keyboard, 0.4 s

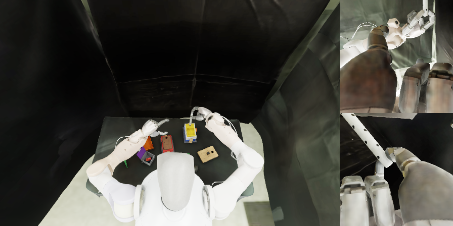R 154 1108 721, -69 70 16, -23 0 -97, 14, tips -42 -85 196, -40 -106 195, -22 -78 97, -3 -80 91, 16 -85 80. L -34 1082 610, 87 36 34, 12 -82 56, 81, tips -56 52 198, -55 148 198, -25 78 97, -3 80 93, 15 86 83. Camera 1352, -1 83 56, 100 1 0

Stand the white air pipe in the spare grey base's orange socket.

R> d1 f11 x14 L> z2
